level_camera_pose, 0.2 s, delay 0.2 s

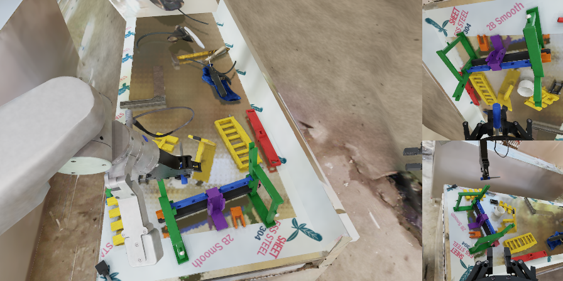R 320 326 265, -87 40 27, 9 -43 90, 17. L -58 428 311, 33 86 40, -93 36 1, 11. Camera 694, 0 73 68, 100 0 0
R580581316413540527509457590017 L486607328533586540407536501011

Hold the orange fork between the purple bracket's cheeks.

R580585317414542528508456589017 L486607328533586540406535501000
